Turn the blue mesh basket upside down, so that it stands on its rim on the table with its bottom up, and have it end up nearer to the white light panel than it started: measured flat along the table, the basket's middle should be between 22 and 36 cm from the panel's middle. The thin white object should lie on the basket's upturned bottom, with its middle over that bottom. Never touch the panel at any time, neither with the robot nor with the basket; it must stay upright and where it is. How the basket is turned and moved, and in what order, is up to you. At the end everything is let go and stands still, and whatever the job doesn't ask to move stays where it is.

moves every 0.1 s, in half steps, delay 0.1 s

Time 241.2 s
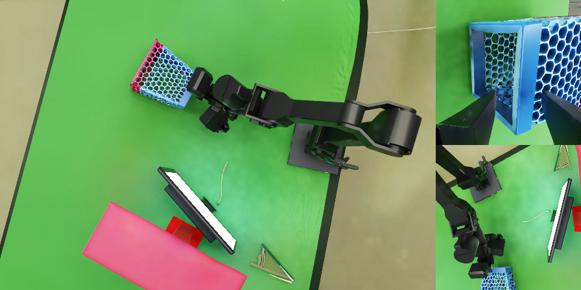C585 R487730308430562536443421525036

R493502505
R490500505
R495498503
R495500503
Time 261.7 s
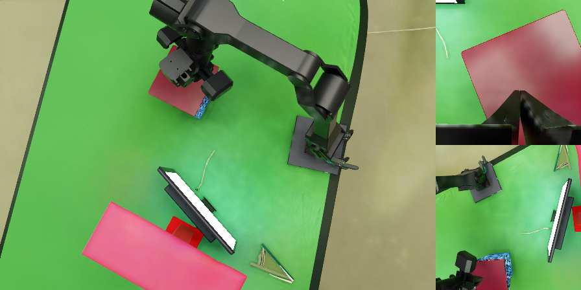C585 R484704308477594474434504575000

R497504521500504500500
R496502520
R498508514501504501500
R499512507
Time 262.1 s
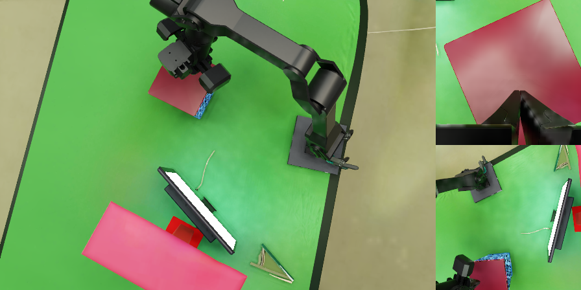C585 R484705312476594475436504577000

R499512504
R500512503
R500512503
R500510506
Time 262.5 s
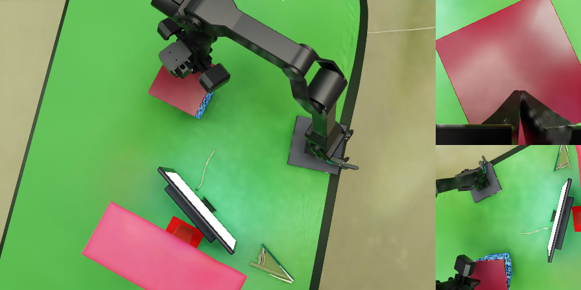C585 R484708313476594476437504577000

R499504501
R500504500
R500506500
R503510500
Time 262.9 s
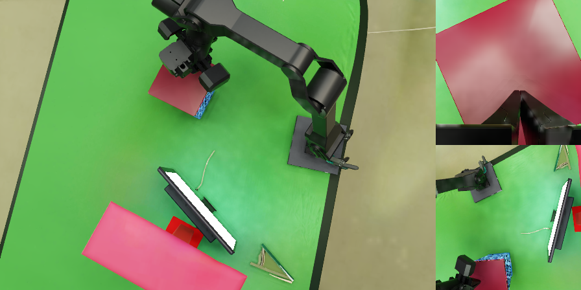C585 R484709314476594476437504577000

R501508499
R501508499
R499506499
R500508500
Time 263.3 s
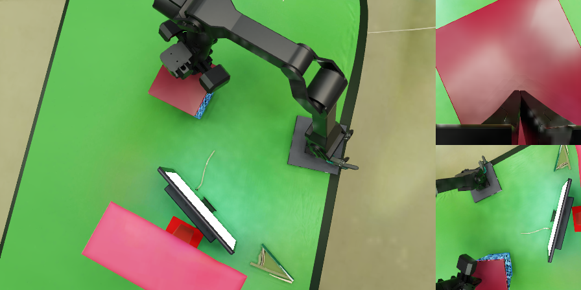C585 R484711314476594476437504577000

R501508499
R501510499
R499506499
hold
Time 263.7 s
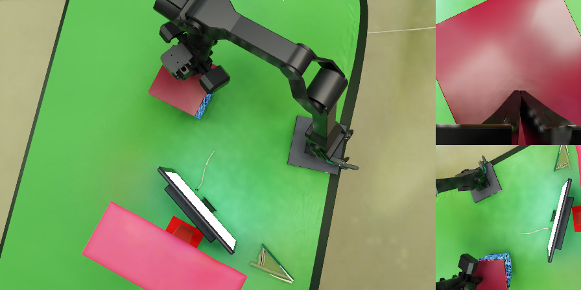C585 R484713314476594476437504577000

hold
hold
hold
R510478480504490498534
R518456462510480495534
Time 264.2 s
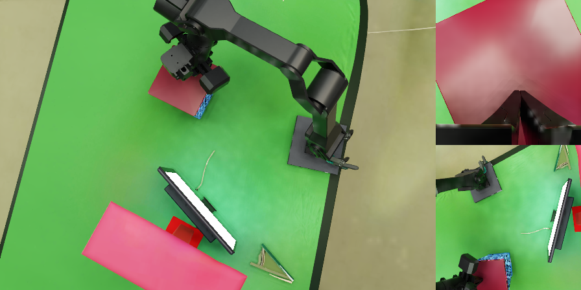C585 R484713313476594476436503577003

R516462461507488493527
R514482472502504491505
R513496477501514490500
R513492474501514490500
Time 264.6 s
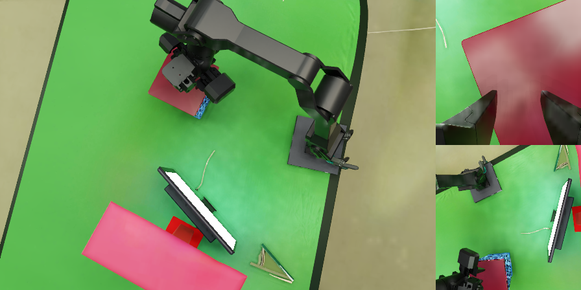C585 R487707306482596478433504574034

R510494480501510493500
R510496480501510493500
R511500475502512491500
R514500472502512491500
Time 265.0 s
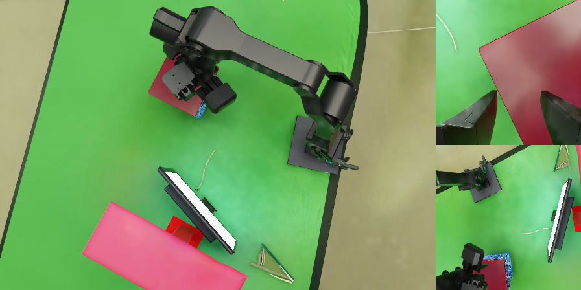C585 R489706302486597480439507579034

R513500474502512491500
R513500474502510491500
R513500474504510493500
R513500474504512493500
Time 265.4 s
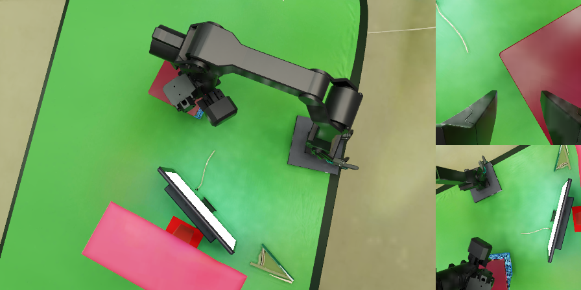C585 R491705296490598483445509583034

R513500474504514493500
R513500474504512493500
R513500474502512491500
R514500475504512493500
